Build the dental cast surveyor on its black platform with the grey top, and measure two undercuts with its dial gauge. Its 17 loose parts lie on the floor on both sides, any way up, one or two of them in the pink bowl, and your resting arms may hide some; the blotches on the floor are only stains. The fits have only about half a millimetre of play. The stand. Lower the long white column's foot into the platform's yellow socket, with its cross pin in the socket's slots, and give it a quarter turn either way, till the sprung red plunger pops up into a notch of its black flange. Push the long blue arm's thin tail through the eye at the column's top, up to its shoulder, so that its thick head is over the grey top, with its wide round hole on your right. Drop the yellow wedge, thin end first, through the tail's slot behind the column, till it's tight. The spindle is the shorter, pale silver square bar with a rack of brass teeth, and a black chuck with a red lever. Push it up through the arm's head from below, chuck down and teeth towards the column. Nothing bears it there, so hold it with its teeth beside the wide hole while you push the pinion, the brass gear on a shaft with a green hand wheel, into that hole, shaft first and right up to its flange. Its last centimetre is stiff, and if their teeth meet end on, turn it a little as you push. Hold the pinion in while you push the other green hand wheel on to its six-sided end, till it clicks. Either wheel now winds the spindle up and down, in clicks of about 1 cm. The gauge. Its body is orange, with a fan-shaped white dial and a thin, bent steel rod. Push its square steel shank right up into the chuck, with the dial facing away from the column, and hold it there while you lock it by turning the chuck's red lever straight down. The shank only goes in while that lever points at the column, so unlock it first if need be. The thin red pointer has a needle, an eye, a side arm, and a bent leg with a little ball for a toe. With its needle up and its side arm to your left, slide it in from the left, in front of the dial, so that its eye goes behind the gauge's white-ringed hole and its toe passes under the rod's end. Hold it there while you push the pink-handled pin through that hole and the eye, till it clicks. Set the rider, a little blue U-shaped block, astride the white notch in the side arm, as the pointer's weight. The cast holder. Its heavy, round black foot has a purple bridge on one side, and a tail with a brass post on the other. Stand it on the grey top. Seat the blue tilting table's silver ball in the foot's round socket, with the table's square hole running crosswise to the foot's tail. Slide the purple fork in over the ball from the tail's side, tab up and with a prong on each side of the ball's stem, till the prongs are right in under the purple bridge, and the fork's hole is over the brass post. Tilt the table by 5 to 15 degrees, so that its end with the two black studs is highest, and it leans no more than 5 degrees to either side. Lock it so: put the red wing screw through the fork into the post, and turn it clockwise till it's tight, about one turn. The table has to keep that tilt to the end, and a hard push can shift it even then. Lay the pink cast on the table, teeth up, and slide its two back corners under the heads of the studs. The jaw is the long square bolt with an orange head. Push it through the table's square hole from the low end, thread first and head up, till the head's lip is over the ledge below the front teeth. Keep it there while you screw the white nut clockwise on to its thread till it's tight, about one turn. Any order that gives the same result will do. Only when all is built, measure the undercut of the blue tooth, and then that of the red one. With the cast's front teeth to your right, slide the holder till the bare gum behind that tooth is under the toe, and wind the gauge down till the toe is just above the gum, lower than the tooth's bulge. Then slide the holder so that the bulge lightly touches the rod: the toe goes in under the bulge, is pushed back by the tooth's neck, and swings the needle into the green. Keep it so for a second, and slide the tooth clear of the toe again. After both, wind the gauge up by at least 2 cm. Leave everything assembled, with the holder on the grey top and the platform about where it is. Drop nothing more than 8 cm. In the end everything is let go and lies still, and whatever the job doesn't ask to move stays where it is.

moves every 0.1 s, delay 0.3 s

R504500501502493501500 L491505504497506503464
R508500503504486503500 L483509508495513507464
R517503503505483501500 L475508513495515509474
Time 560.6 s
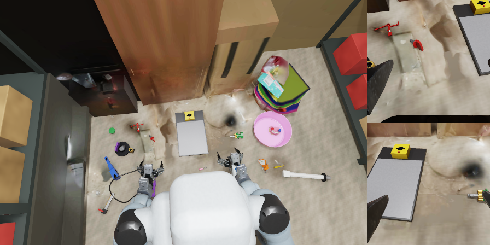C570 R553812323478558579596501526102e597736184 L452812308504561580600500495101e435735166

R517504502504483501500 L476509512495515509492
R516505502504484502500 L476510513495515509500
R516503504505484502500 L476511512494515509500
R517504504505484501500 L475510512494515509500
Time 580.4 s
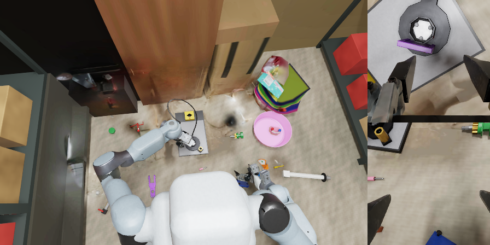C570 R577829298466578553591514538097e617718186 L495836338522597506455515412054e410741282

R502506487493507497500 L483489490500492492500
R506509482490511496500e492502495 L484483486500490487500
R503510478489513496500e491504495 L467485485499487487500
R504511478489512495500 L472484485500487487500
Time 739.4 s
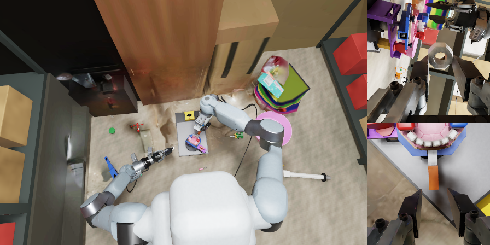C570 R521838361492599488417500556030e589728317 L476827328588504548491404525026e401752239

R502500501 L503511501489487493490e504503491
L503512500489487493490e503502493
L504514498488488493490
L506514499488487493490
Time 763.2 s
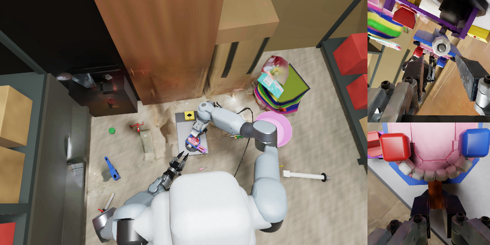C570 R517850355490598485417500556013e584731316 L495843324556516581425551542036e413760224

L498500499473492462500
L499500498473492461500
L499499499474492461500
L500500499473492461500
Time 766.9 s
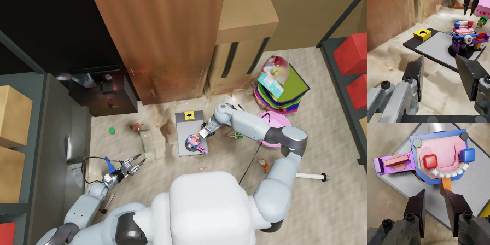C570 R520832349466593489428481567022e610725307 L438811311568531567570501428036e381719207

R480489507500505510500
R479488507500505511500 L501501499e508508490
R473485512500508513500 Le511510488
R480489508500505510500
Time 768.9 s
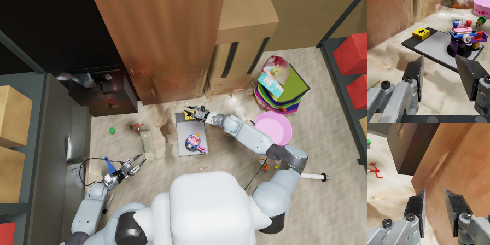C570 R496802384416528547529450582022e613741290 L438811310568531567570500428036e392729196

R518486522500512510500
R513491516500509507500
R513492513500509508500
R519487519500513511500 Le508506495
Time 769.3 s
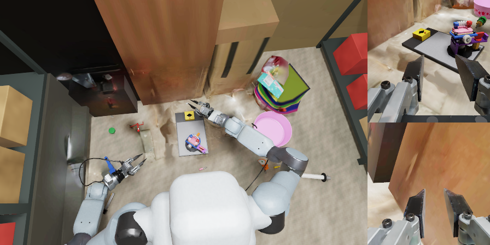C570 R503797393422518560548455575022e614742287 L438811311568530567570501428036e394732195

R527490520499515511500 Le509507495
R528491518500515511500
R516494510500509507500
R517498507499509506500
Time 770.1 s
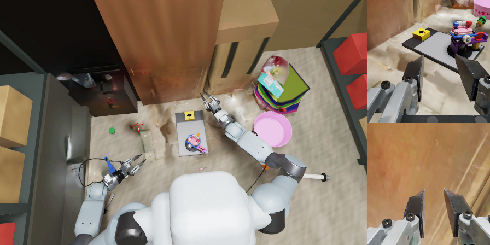C570 R524792406448503586582472550022e613748280 L438811311568530567570501428036e397734193

R528503501499511506500
R527504499499510506500
R531505498499510506500
R533507496499511505500
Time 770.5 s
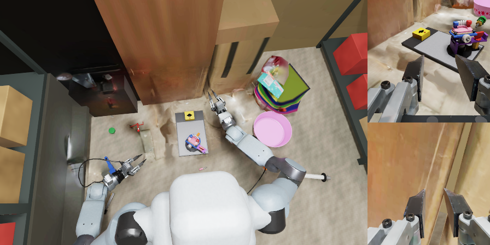C570 R535794407461500592590479538022e613750276 L438811310568531567570500428036e398735193

R521504497499507503500 Le507505497
R521504498499506504500 Le508506496
R529504498499509505500
R536508496499511505500
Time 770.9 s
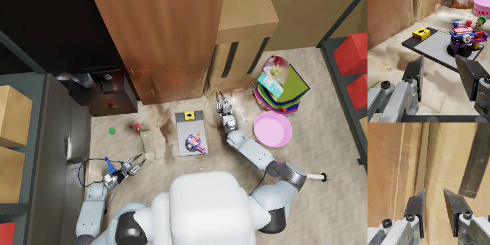C570 R545797406473500596595485526022e613751272 L438811310568531566570500428036e398735193

R523505497500507503500
R523505498499507503500
R530506498499510504500
R534508497499511505500
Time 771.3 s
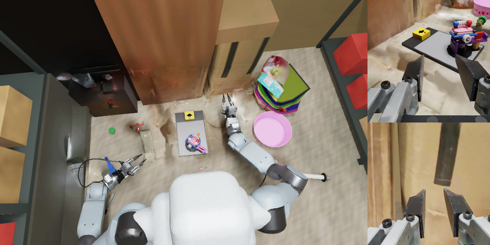C570 R558800405486500599599491514022e614752268 L438811311568531567570500428036e400736192

R521505498499507504500 Le505504497
R521505498499507504500 Le506504497
R528506497499509505500e494507489
R534508496499511505500e493509487
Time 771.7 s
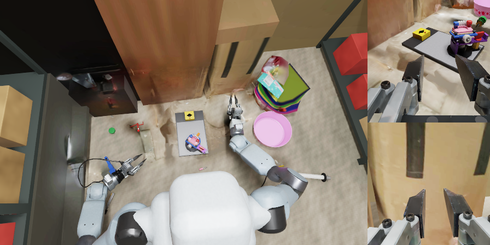C570 R569803404498502600600495502022e614753266 L438811311568531566570500428036e400737192

R523506497500507503500
R523506498500507503500
R529508497499510505500
R534509496498511505500
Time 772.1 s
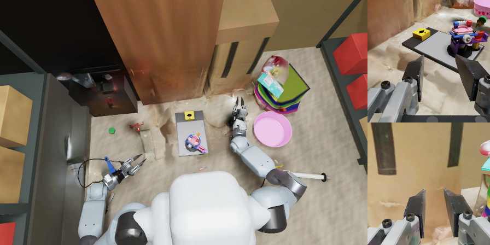C570 R581806402511504599599500489022e612755262 L438811311568531567570500428036e402738191

R521505497499507503500
R522505495500508503500e492507491 Le505504497
R528508492499510505500e490509489 Le506504497
R534512489498512505500
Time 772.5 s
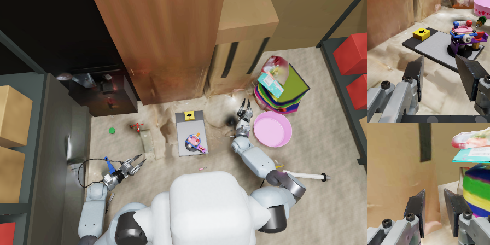C570 R591809401523507597597505477022e611756261 L438811311568531567570500428036e402738191

R523506493499508503500
R518507490499507503500
R524510485499510504500
R528511482499512505500e491508488
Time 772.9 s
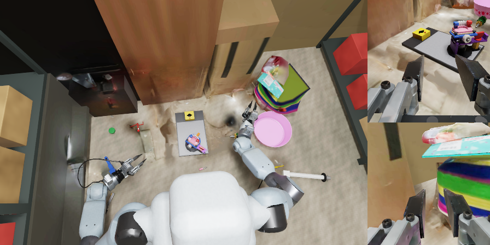C570 R602812398535510593593508464022e609758257 L438811311568531567570500428036e403739191

R517507489499507503500e490507489
R516508485499507503500
R520509479499510503500
R522512474498511504500
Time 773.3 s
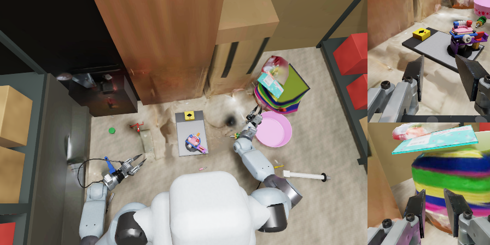C570 R612816392546514587587511452022e608760255 L438811311568531567570501428036e403739191

R513507484499506503500 Le505503498
R511506483499506502500 Le506504498
R514508476499509503500e489506485
R516511471499510503500e487507482
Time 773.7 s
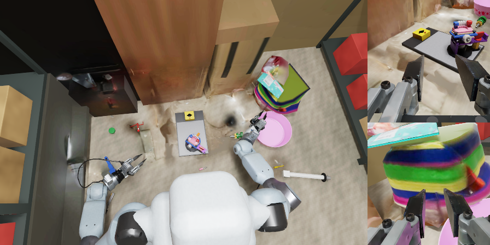C570 R620820384556518581580512441022e606761250 L438811311568531566570500428036e403739191

R511509480499507502500
R512507481499506502500
R514509475499508503500
R515512469498510503500
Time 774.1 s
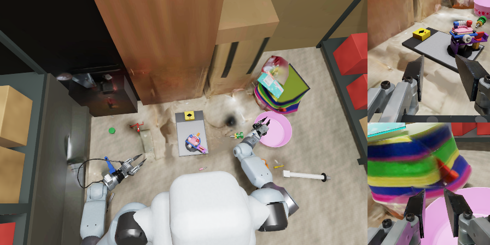C570 R626824374565521573572513432022e603762245 L438811311568531567570501428036e404740190

R509508481499506502500e488505488
R509507482499506502500e487505487
R514510474498509503500
R517511469498510503500
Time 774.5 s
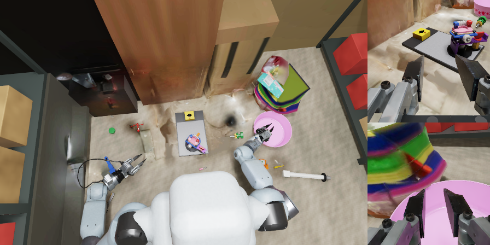C570 R632828365572525565564512424022e602763241 L438811311568531567570501428036e404740190

R510507481499506502500
R510508481499506502500
R513510475499509503500e488504490
R516512469499510503500e486505488 Le505503498
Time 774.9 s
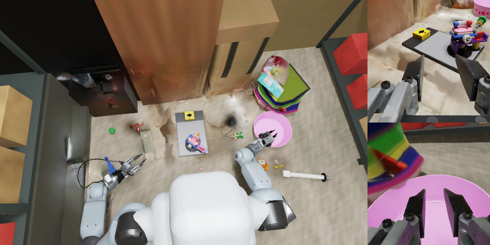C570 R638831355578529556555511418022e599764237 L438811311568531567570501428036e405740190

R511509479499507502500 Le505503498
R512508479499507501500
R514510474498508502500
R516514469498510503500
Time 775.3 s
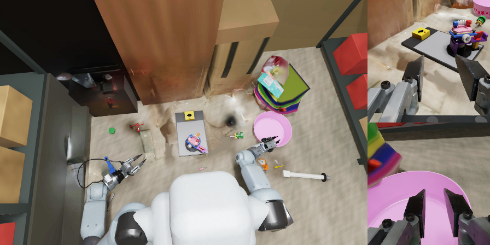C570 R643835345582532547546511412022e596765234 L438811311568531566570500428036e405740190

R511509479499507502500e489503493
R510508480499506502500e488503494
R514511473498509502500
R518512469498510502500
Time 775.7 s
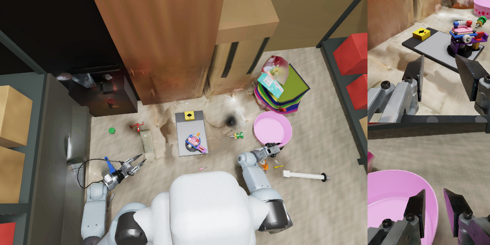C570 R649839335586535536536509407022e595765231 L438811311568531567570500428036e406741190

R511509480499506502500
R511508479499507502500
R514510474498509502500
R516512469498510502500
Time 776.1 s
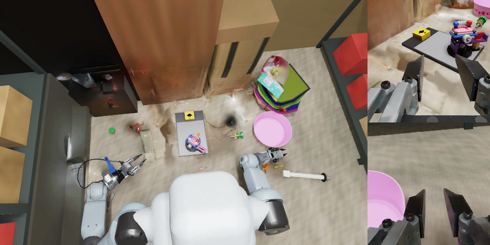C570 R655843324589538525525507403022e592766229 L438811311568531567570500428036e406741190

R510509479499507502500
R511509479499507502500
R514511474499508502500e492503499
R516512470498509502500e491503499
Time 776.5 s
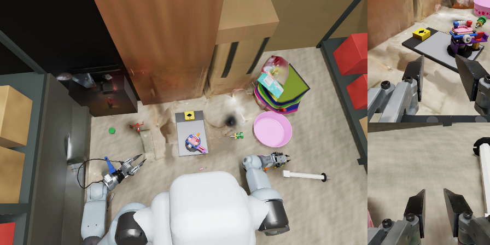C570 R660846315590541515514504401022e592766229 L438811311568531567570500428036e406741190

R510510478498507502500
R509507483499506501500
R507507485500506501500
R507506486500505502500
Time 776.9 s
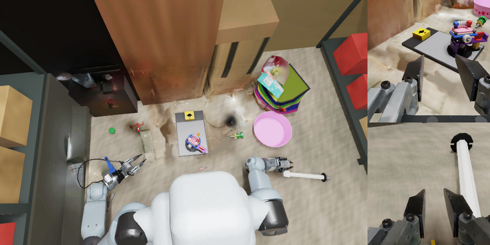C570 R666851304590543503503501400022e590766228 L438811311568531567570500428036e406741190

R505505489500504502500 Le505503498
R505504491500503501500 Le505503498
R505503493500503500500
R504503494
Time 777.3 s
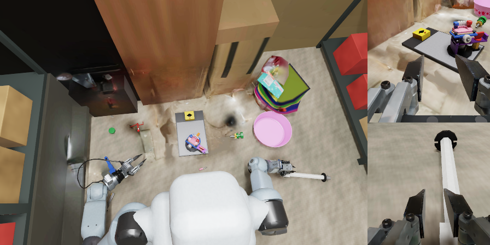C570 R668853299589545497497500400022e590766229 L438811311568531566570500428036e406741190

R504502496500502500500
R504502495500503501500
R504502495
R503501498e495502501
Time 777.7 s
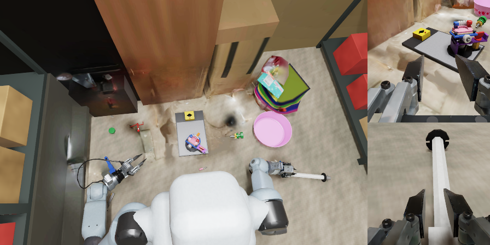C570 R670854296589545494494499400022e590767229 L438811311568531567570501428036e407742190

Re494502502
hold
R499501502
R499500502
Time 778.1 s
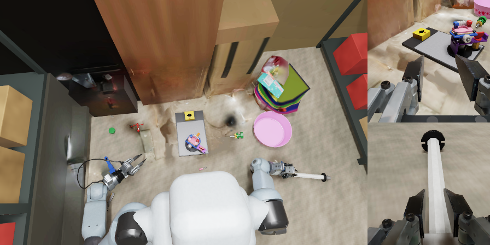C570 R671855294589546492492499400022e590767229 L438811311568531567570501428036e407742190

R499500502
R499500502
R499501502
R499501502
R499500502
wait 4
R511507498500500500524
R523513495500500500524
R528512492499501499517
R526510494499501499505
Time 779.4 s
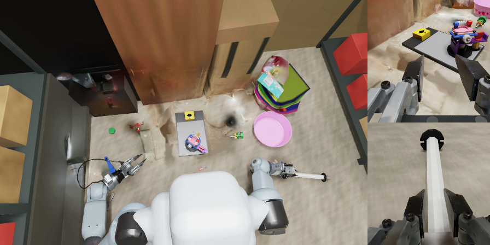C570 R672855294588546492492499400025e589767229 L438811311568531567570501428036e407742190

R514506498
R513504497
R514506498
R516505497
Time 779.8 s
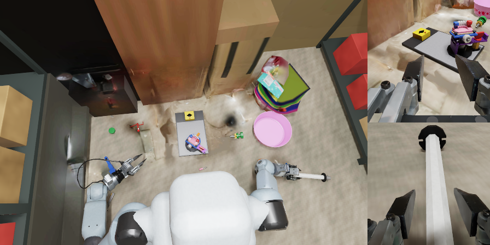C570 R680860293588546492491499400046e591767234 L438811311568531567570501428036e407742190

R510502498
R508502499
R508503499
R509502498e497502505
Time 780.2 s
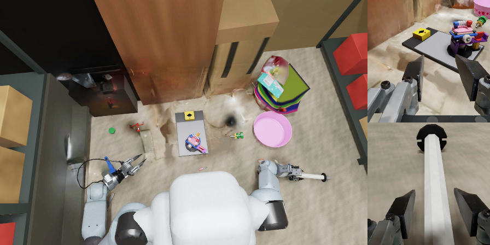C570 R685862292588546492491498400046e592767237 L438811311568531567570501428036e407742190

R509502498e497502505
R507504497
R506505498
R505503499
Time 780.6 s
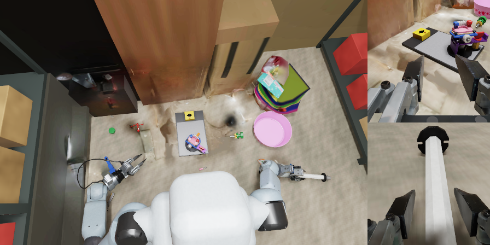C570 R688863292589545492492499400046e592767239 L438811311568531567570501428036e407742190

R504499499
R503498499
R502499499
R502499499
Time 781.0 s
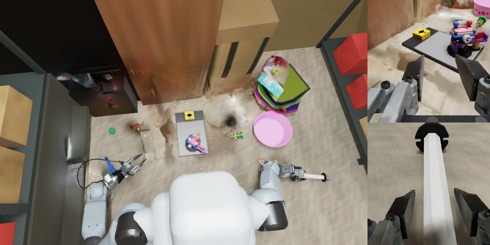C570 R689865292588546492491498400046e592767241 L438811311568531567570501428036e407742190

R502499499
R502499498
R502499498
R502499499
R502499499
R502499499
R502499499
R502499498
R502499499
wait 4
R501500499500500500466
R500500499500500500466
R500500499500500500476
R500500500500500500487
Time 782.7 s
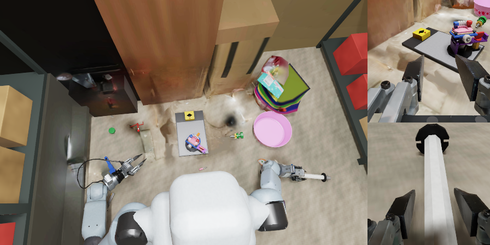C570 R690865292588546491491499400037e592767241 L438811311568531567570501428036e407742190

R500500500500500500487
R500500500500500500487
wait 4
R500488500
R500476500
R502462503
R503454505
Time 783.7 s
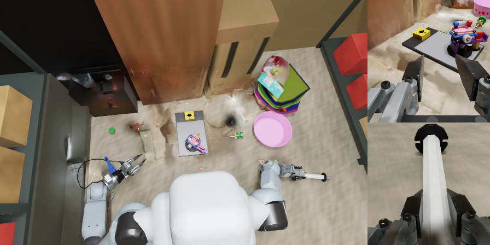C570 R689864291588546491491498400026e593767239 L438811311568531567570501428036e407742190

R503469505
R502487505
R500498501
hold
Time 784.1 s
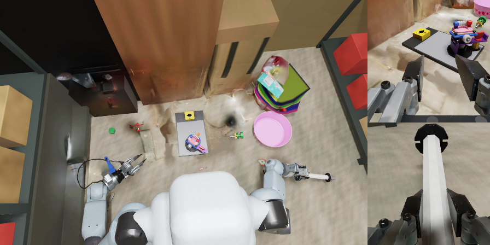C570 R689852291588546490490498400026e595765230 L438811311568531567570501428036e407742190

hold
hold
R500499501
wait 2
R496494511497493497490
R492490521493486494490
R489490525491484494490
R489489525491484494490
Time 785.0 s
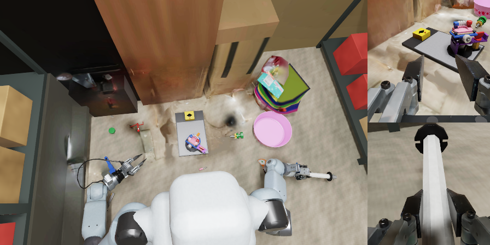C570 R690849292589545492493498400026e596764228 L438811311568531567570501428036e407742190

R490488525491484493490
R489489524491484493490
R488490523491484494490
R487490524492483494490
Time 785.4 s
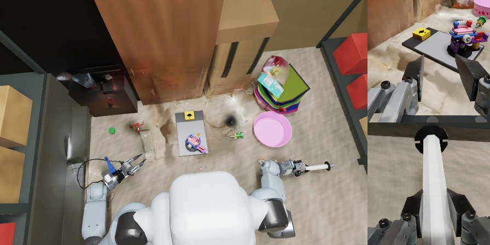C570 R686845302593536508514485402026e598763226 L438811311568531567570501428036e407742190

R485491524492483494490
R483493522491484494490
R480494522492483494490
R478494522492483494490
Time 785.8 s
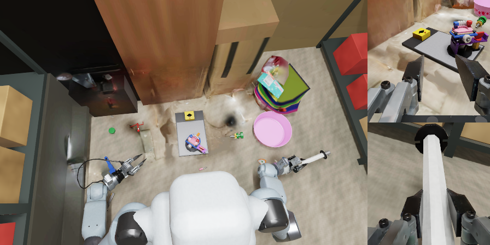C570 R680840312592529528536470412026e602760223 L438811311568531567570501428036e407742190

R476496519492483494490
R474496519493483494490
R471498518493483494490
R469499518493483494490
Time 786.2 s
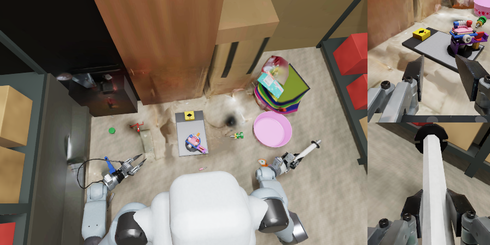C570 R673837320586525544550457425026e606757221 L438811311568531567570501428036e407742190

R467499517493483494490
R467499516493483494490e517487501
R466499515493483495490e518487503
R465499515493483495490
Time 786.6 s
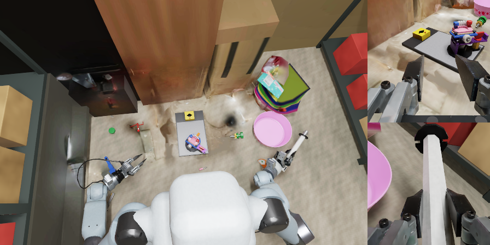C570 R661836327576523561562445444026e611753219 L438811311568531567570501428036e407742190

R477500509496489497490
R477500508497490497490
R471499511496486496490
R476499509497489497490
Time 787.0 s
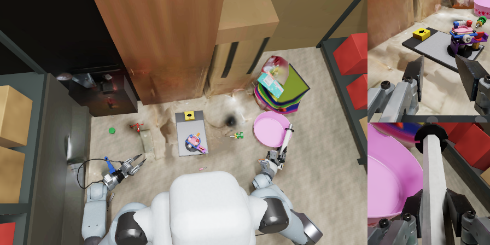C570 R648836333562524575568436464026e617749220 L438811311568531567570501428036e407742190

R476499507497490497490
R469499510496487497490
R473500508497489498490
R474499508497489497490
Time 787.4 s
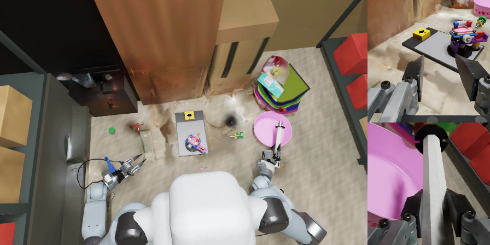C570 R638835337550525583570431478026e620746221 L438811311568531567570501428036e407742190

R468499509497486496490
R473498508498488497490
R473498509498489497490e511492511
R468496511497487496490
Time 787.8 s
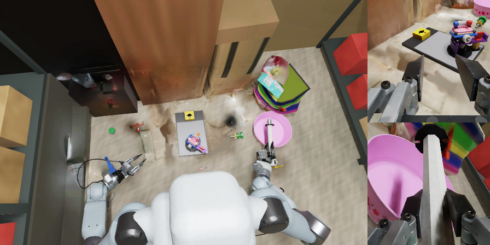C570 R627835340536527589569428494026e623743222 L438811311568531567570501428036e407742190

R471495511498488497490
R472495510498488498490
R468495511498486497490
R472493510499489497490
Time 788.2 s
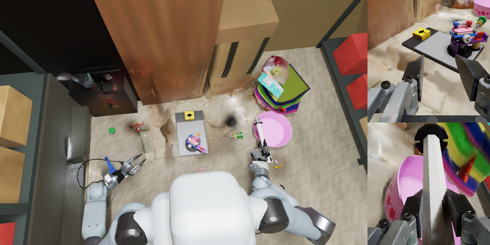C570 R615834343521529593565424509026e627740226 L438811311568531567570501428036e407742190

R472493510499489497490
R468493510498486496490
R473493510499489497490
R473492511500489497490
